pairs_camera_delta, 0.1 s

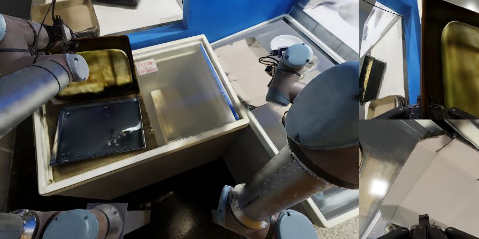R 471 -204 795, 34 -2 94, -81 -52 28, 1. L -418 -320 669, 14 -34 93, 11 94 32, 9. Camera 753, 0 -48 -88

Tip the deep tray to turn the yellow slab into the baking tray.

R: rotation rx=+0.0 ry=+0.0 rz=+0.1 grip=-1 | L: position x=-12 y=+0 z=-3 rotation rx=+0.7 ry=+0.3 rz=+0.4 grip=-9
